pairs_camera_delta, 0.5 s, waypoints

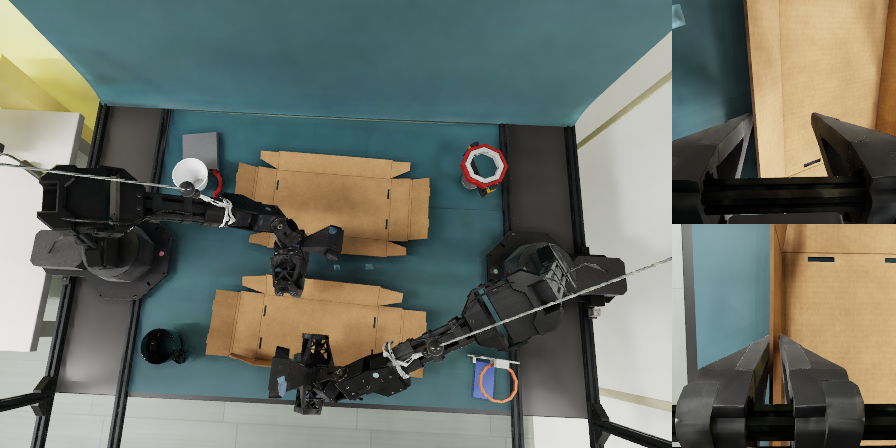R -91 308 934, -55 14 82, 10 -97 23, 3. L -80 133 971, 18 70 69, -11 71 -69, 46. Camera 1026, 0 -24 -97

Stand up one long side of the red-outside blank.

R: position x=+1 y=-6 z=+4 rotation rx=-0.1 ry=+0.8 rz=+0.9 grip=-3 | L: position x=-8 y=-6 z=+8 rotation rx=-0.3 ry=-0.7 rz=-0.4 grip=+4
